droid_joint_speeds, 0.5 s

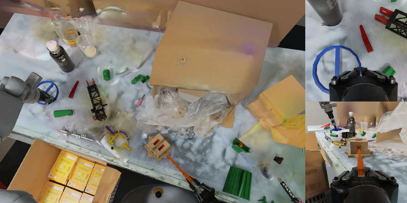R joints -126 64 28 106 7 31 -25, 187 -126 39, 73 63 -25, 65 -76 -2, 16. L joints -22 -35 101 -51 -68 27 41, 587 501 53, 24 -14 -96, -59 -81 -3, 6. Camera 151 36 1158, 34 -1 -94, -4 -100 0

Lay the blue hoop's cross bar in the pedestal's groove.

[0.00, 0.00, 0.00, 0.00, 0.00, 0.00, 0.00, 1.00, -0.17, 0.35, -0.09, -0.85, -0.11, 0.24, -0.69, 1.00]
